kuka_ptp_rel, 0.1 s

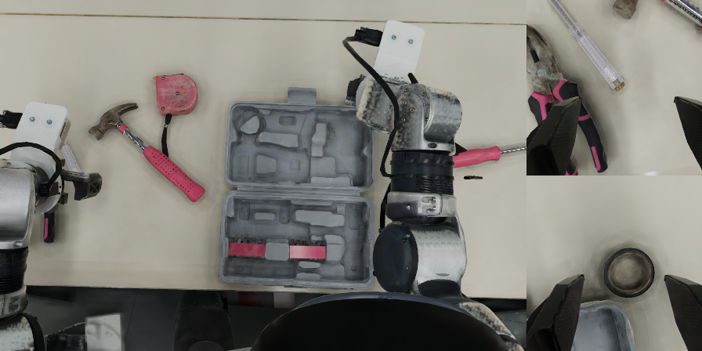R joints -61 7 -23 34 18 70 -41, 392 -85 42, 47 -12 -88, -22 -98 1, 55. L joints -18 51 9 -9 -21 91 -32, 247 299 56, 35 -2 -94, -9 -100 -1, 66. Camera 76 46 728, 27 2 -96, 7 -100 0

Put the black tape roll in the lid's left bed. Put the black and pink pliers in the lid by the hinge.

R: GRIP(54.2)
L: PTP_REL {A1 -0.33, A2 -0.26, A3 1.30, A4 2.03, A5 0.65, A6 0.02, A7 0.59}
L: GRIP(66.5)
